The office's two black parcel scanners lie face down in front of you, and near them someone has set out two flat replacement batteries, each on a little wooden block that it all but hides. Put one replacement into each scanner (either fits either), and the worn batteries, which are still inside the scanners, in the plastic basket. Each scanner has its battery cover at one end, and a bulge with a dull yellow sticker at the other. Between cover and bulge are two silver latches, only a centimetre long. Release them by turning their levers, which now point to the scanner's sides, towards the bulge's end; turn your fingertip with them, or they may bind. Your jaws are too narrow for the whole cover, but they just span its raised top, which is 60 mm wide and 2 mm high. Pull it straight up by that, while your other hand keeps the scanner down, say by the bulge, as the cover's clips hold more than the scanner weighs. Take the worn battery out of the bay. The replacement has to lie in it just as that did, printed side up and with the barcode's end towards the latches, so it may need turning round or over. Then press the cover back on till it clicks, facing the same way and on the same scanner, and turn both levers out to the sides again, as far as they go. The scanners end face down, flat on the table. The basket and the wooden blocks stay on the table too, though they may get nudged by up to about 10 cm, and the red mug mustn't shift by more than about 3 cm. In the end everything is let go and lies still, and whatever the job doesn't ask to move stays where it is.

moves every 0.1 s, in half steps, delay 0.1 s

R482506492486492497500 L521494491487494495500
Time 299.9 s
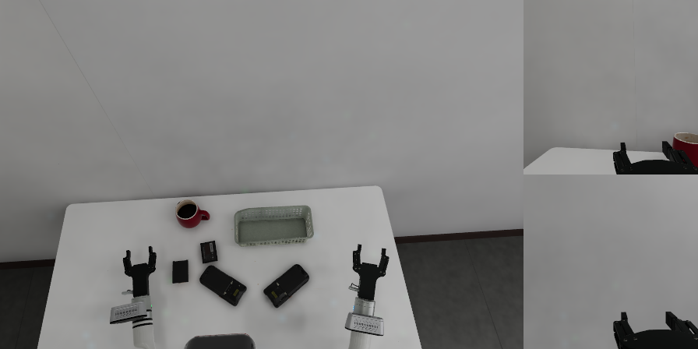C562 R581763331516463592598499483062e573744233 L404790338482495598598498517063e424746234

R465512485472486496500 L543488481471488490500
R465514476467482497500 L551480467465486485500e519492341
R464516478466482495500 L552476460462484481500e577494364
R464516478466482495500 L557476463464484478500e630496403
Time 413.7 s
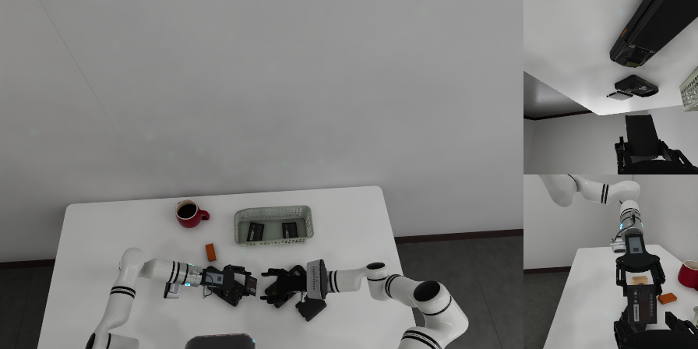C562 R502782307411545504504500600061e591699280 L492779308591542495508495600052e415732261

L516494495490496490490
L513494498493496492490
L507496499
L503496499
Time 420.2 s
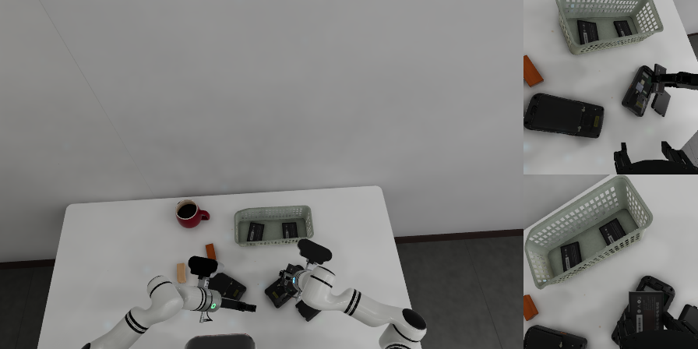C562 R525803318491597524588519457052e579725272 L489792294551586508582454466061e409734253

R509520500479530493490 L502510492530522508500
R507522499479530493490 L502510492530522508500e497514469
R504520500481532494490 L500512491529520510500
R504522497479532493490 L503512490527520509500
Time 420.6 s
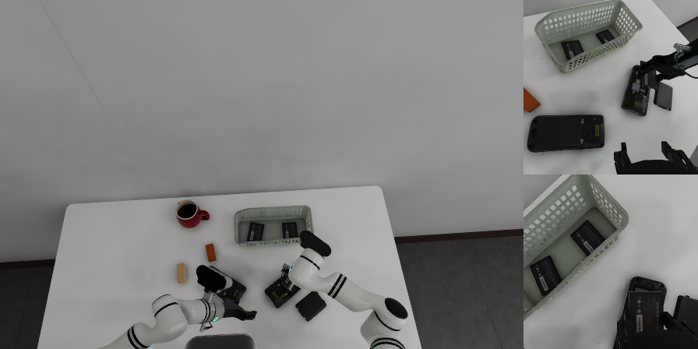C562 R527807318499599513578509438052e570724276 L490794293548586517578467447061e408736249

R502522497480530491490 L505510491527522509500
R498520495485522494490 L501508494524518507500
R498516495490512497490 L500506496518514505500
R499514497494510499490 L497506496515510506500
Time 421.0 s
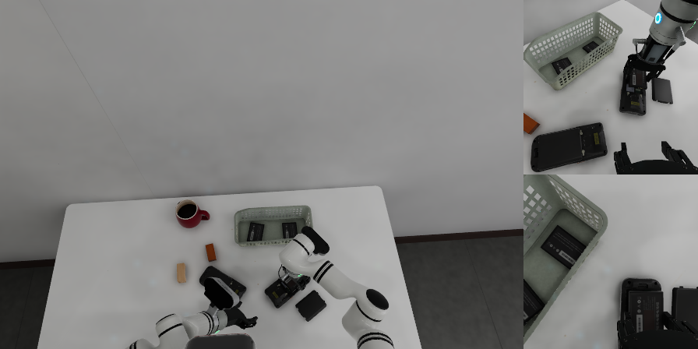C562 R528811318504600500565497424052e561722281 L491796291546585526571483432061e407737243

R498514499495510497490 L499504497514510503500
R498508499497506498490 L501508494519514506500
L499510493525518509500
L501506494516512504500
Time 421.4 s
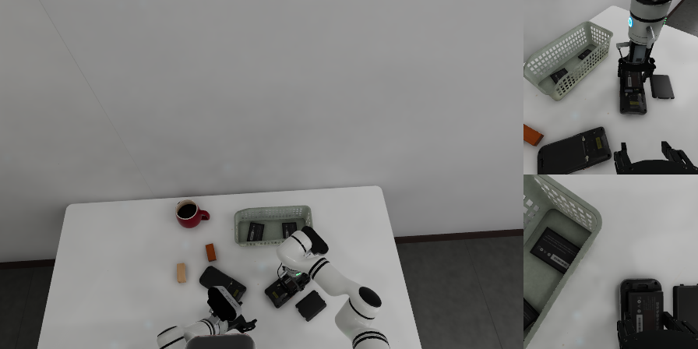C562 R527813318506600497561494421052e557721281 L491798290545583534563498422061e406738239

L498502499506504501500
hold
hold
hold
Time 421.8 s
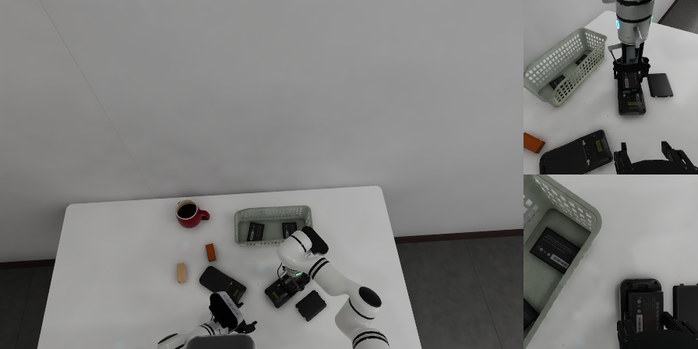C562 R527814318506600497561494421052e557721281 L491798290545582535562500421061e406738237

R501504498
R501508498500498500490
R501512498
R504512497
R503510499
R503508499
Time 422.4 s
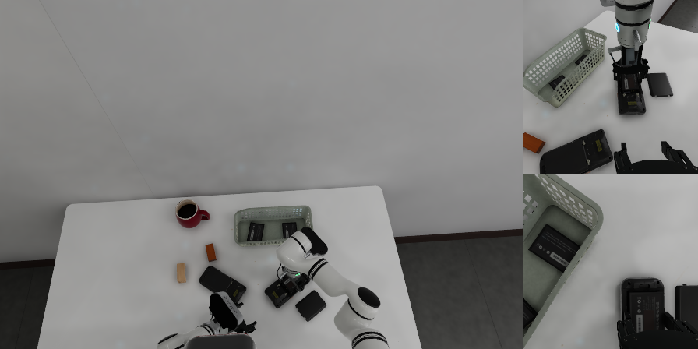C562 R527815318505600497562495422052e556722281 L491798290545582535561500421061e406738237

R500506500
R495504502
R495500502
R495500502e498490508
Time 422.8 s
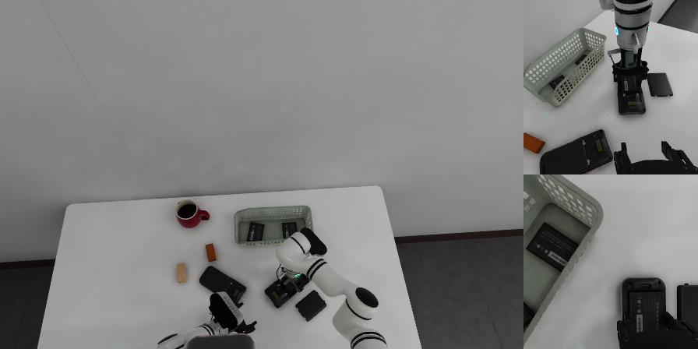C562 R527816318505600497562494421052e556722281 L491798290545582535561500421061e406738237

R497502501503500504490e513494505
R499502502503500506490
R504504500503500506490
R504504500505500507490
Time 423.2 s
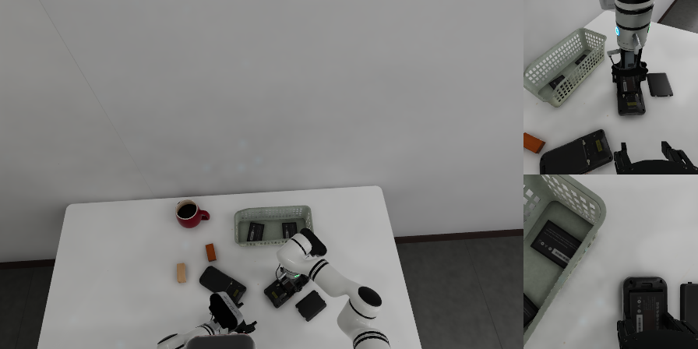C562 R525816318502600499562497422052e558721281 L491798290545582535561500421061e406738237

R505502498503502504514
R505502498500502500511
R504502500500500500508
hold
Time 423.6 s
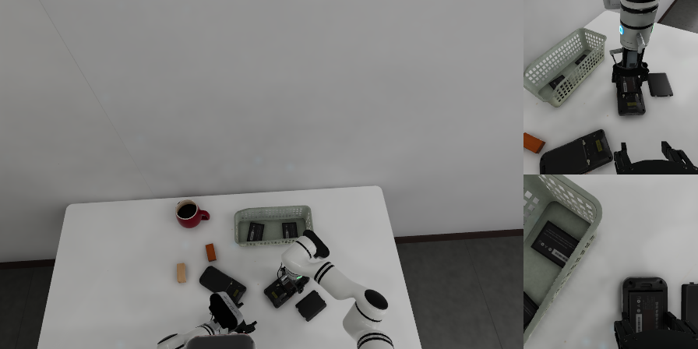C562 R526817318500600500562500422060e561722280 L491798290545582535561500421061e406738237

hold
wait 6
R500490500
R500480500
R520478477
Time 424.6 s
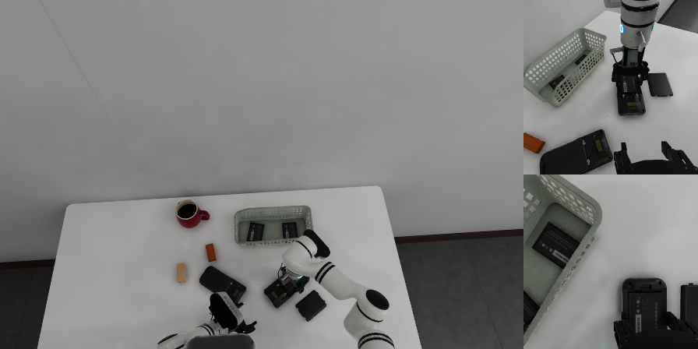C562 R526816318500600500562500422061e563722280 L491798290545582535561500421061e406738237

R537482454
R543492456
R539498463
R538500462
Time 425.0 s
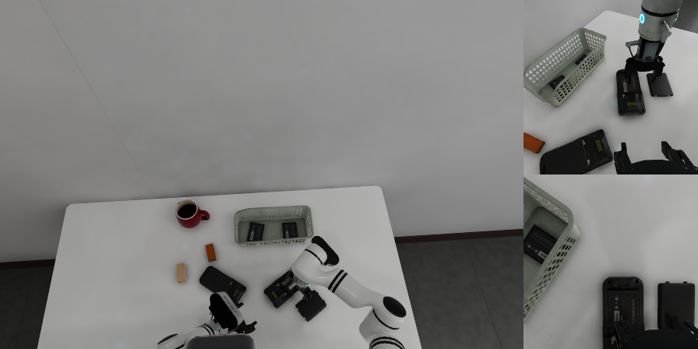C562 R532813311499600500562501422061e572724276 L491798290545582535561500421061e406738237

R535502462
R527500472
R522500478
R519506483
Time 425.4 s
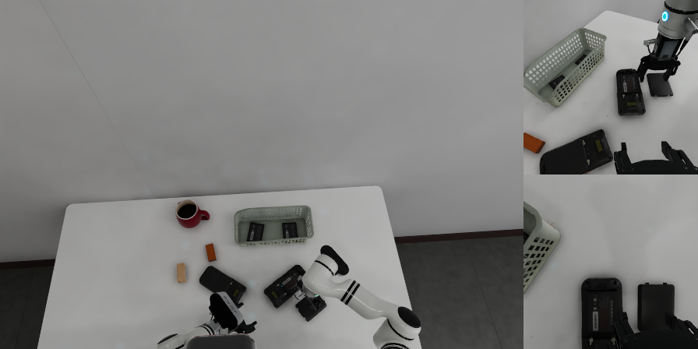C562 R538813304499600500562501422061e579726271 L491798290545582535561500421061e406738237

R515510486499502497500
R510508490
R506508490
R506508490
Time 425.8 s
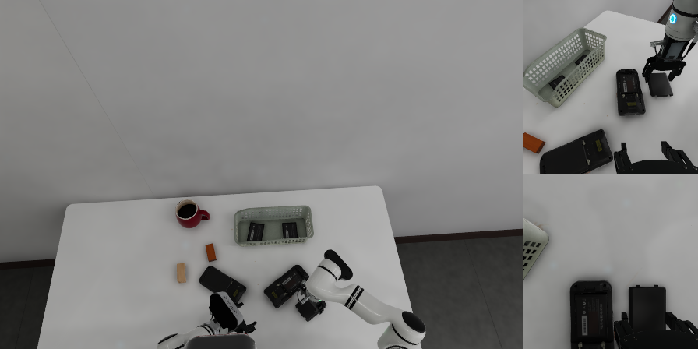C562 R540814301500600500561500421061e581726269 L491798290545582535561500421061e406738237

R508508491
R507506495
R504504497
hold
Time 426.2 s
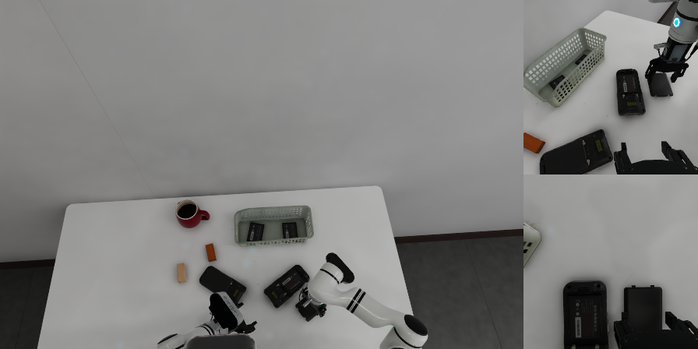C562 R542816300500600500561500421061e581727268 L491798290545582535561500421061e406738237

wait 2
R499510502495500497500
R496518503491500492500
R492512502491500495500
R494508499
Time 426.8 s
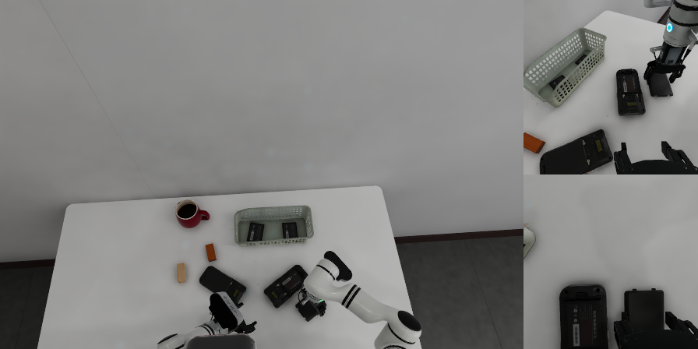C562 R541818300504600495561494421061e579727270 L491798290545582535561500421061e406738237

R498508499
R498506499
R502502497
R504500493
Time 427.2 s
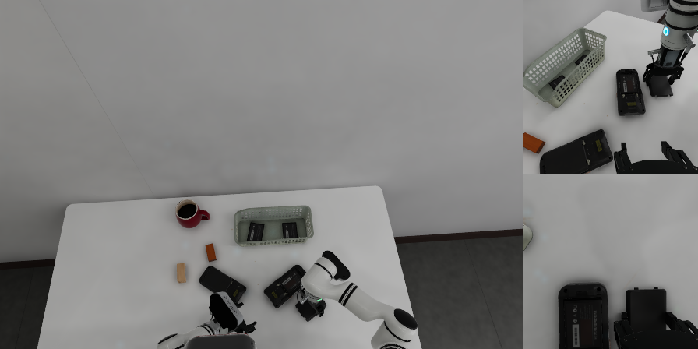C562 R541819300504600495561494421061e577727270 L491798290545582535561500421061e406738237

R507500492
R506502494502500501500
R504502497505500503500
R503504499507500504500
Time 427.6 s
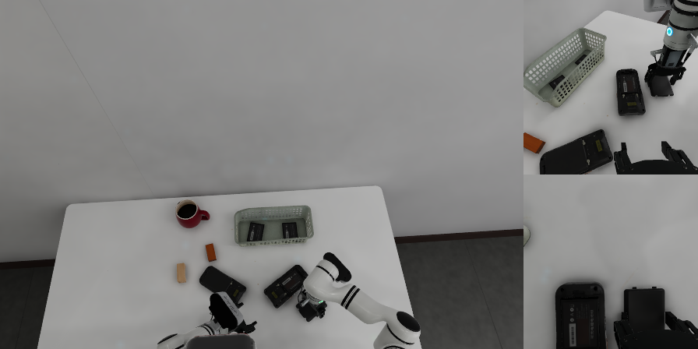C562 R542819299502600497562496421061e580728268 L491798290545582535561500421061e406738237

R503506499509500505500
R503506499505500503485
R503504499500500500485
R503504499500500500488
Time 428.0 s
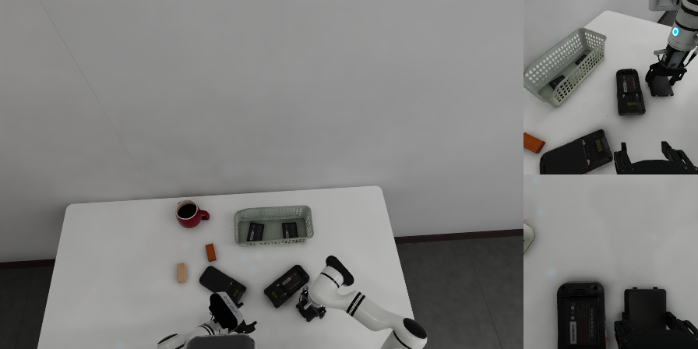C562 R542820299500600501562500421059e582729266 L491798290545582535561500421061e406738237

R503504499500502500488
R503504499500502500488
R503504499
R503504499
R503504499
R503504499
R503504499
R503504499
R503504499
R503504499
R503504499
R503504499
R503504499
R503504499
R503504499
R503488499
R503474499
R491456511
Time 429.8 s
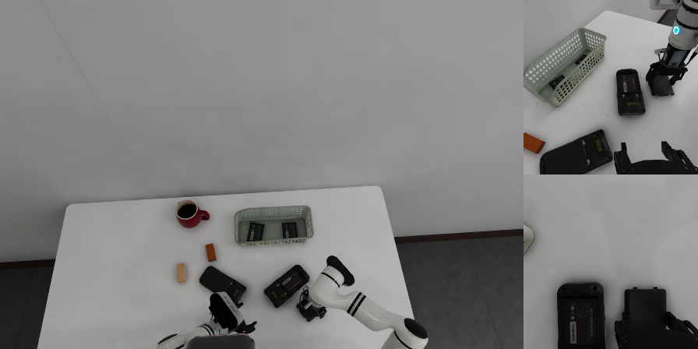C562 R542817299500600500561500421059e582727267 L491798290545582535561500421061e406738237

R482444524
R467464543
R460488551
R460498542
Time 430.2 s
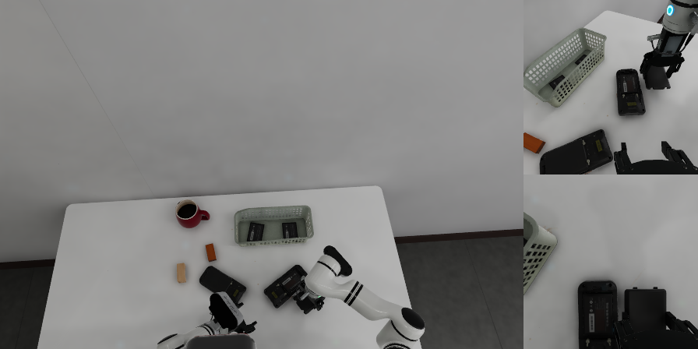C562 R538811305500600501561500421059e579725272 L491798290545582535561500421061e406738237

R464498535
R469498531
R471498527
R477498521
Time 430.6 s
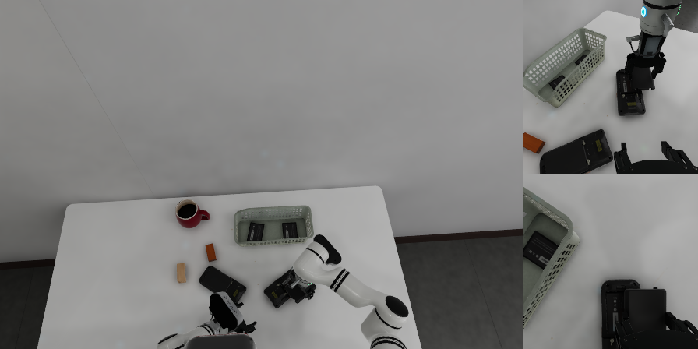C562 R532811312500600501561500421059e571723277 L491798290545582535561500421061e406738237

R481498517
R483500513
R485502510
R487504511
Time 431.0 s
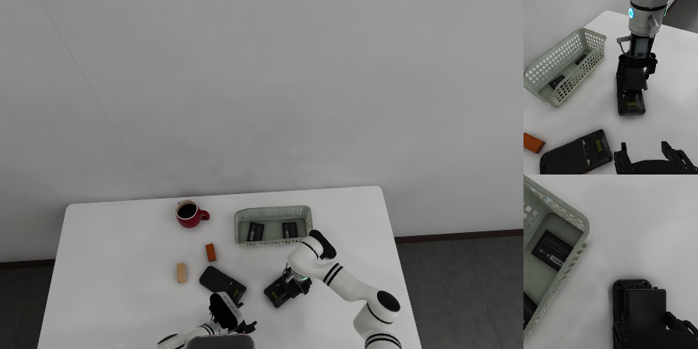C562 R529811316500600501561500421059e567722280 L491798290545582535561500421061e406738237

R487504511
R485502510
R487500507
R491500504
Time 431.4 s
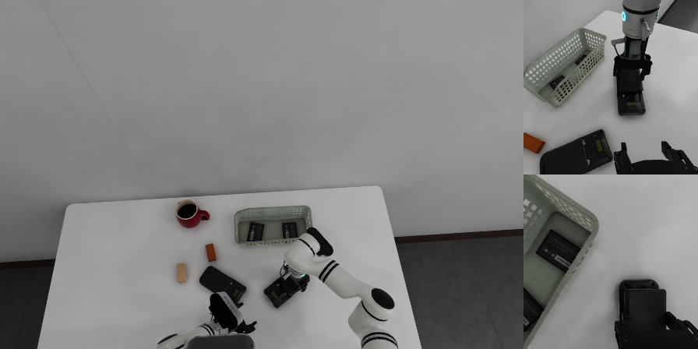C562 R527812318500600501561500421059e564721281 L491798290545582535561500421061e406738237

R495500502
R496498500
R496498500
R496498500
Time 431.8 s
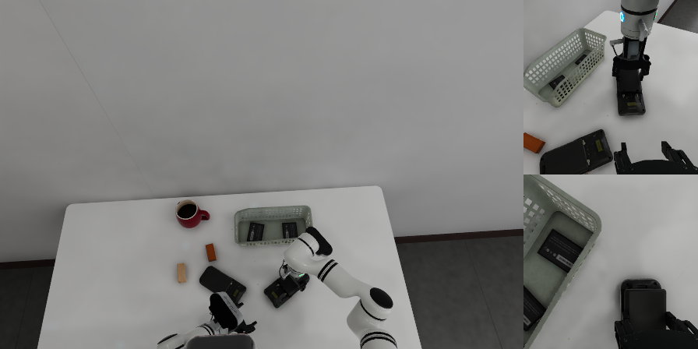C562 R527812318500600501561500421059e563721281 L491798290545582535561500421061e406738237

hold
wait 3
R503506499
R506512501
R503510502
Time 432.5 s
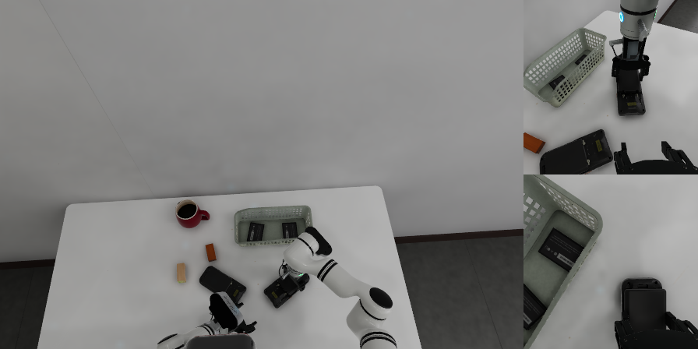C562 R527812319500600500561501421059e563721281 L491798290545582535561500421061e406738237

R503510499
R502510501
R502510501
R502510501
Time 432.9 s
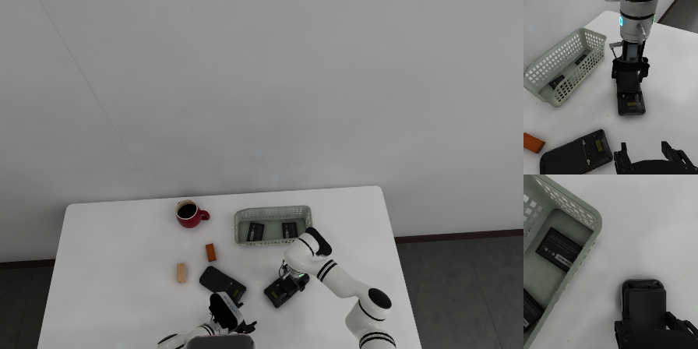C562 R527814319500600500561500421059e563721281 L491798290545582535561500421061e406738237

R500508500
R501510498
R503510499
R501508498
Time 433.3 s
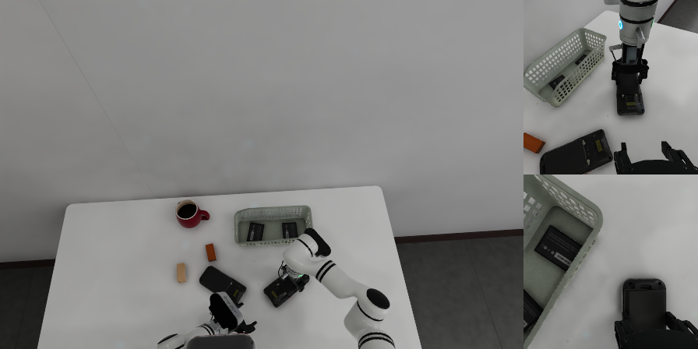C562 R526815318500600500561501421059e562722281 L491798290545582535561500421061e406738237

R503506499
R503504499
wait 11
R503502499500498500514
hold
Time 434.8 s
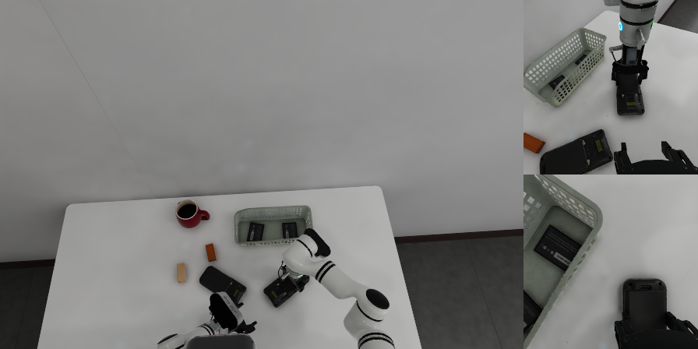C562 R526816318500600500562501421059e562722280 L491798290545582535561500421061e406738237

R503490499
R503478499
R490482497500502500460
R478494494500506500460
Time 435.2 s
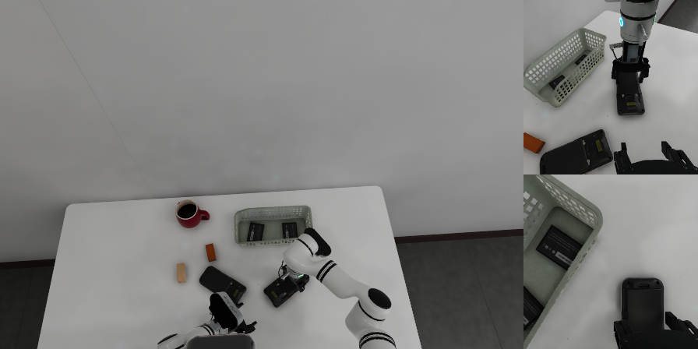C562 R526813318500600500561500421055e562721281 L491798290545582535561500421061e406738237

R470498492500504500460
R470498492500504500471
R484498496501502498484
R486500497501502498500
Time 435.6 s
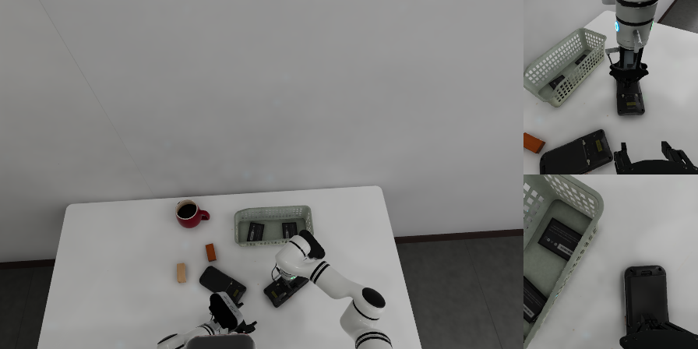C562 R521813316499600500558500419001e559722281 L491798290545582535561500421061e406738237

R486500497
R482500495500502500500
R492500498
R492498498e498488508
